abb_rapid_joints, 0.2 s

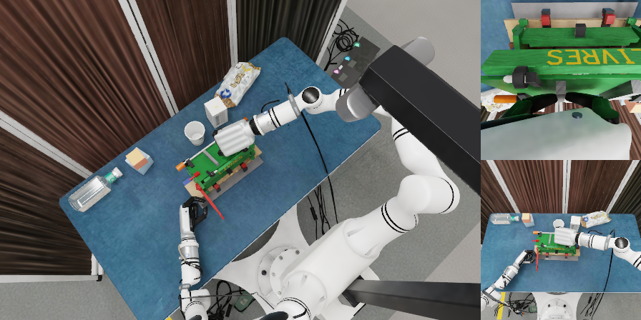R joints 58 -80 47 -72 168 28 53, 475 -14 216, 35 0 -94, 2 100 1, 8, tips -10 83 126, -8 117 132, -15 88 81, -33 87 76, -52 92 73. L joints -24 -111 -19 -36 -59 -61 -270, 395 142 82, -3 -100 0, 99 -3 -10, 0, tips -8 90 131, -5 113 139, 6 89 89, 23 90 84, 42 97 82. Camera 139 207 1201, 26 -21 -94, -64 -77 0
T_ROB_R: MoveAbsJ [57.6,-80.3,47.1,-71.6,168.1,28.1,53.3], vmax, fine, tool0;
T_ROB_R: g_MoveTo 8.2;
T_ROB_R: Set_thumb [-9.5,83.5,126.0];
T_ROB_R: Set_index [-7.8,116.8,131.6];
T_ROB_R: Set_middle [-15.0,88.0,80.7];
T_ROB_R: Set_ring [-32.9,87.4,75.9];
T_ROB_R: Set_little [-51.9,92.2,72.7];
T_ROB_L: MoveAbsJ [-23.9,-111.1,-19.4,-36.1,-58.6,-60.8,-269.8], vmax, fine, tool0;
T_ROB_L: g_MoveTo 0.0;
T_ROB_L: Set_thumb [-7.5,89.6,130.7];
T_ROB_L: Set_index [-5.3,112.6,139.1];
T_ROB_L: Set_middle [5.6,89.0,88.7];
T_ROB_L: Set_ring [23.4,90.3,84.2];
T_ROB_L: Set_little [41.9,97.1,81.7];

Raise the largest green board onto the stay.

T_ROB_R: MoveAbsJ [62.8,-82.0,50.3,-58.1,160.8,41.0,67.1], vmax, fine, tool0;
T_ROB_R: g_MoveTo 0.0;
T_ROB_R: Set_thumb [-9.5,83.3,126.1];
T_ROB_L: Set_thumb [-7.5,89.4,130.8];
T_ROB_L: Set_index [-5.3,112.4,139.0];
T_ROB_L: Set_middle [5.6,89.0,88.8];
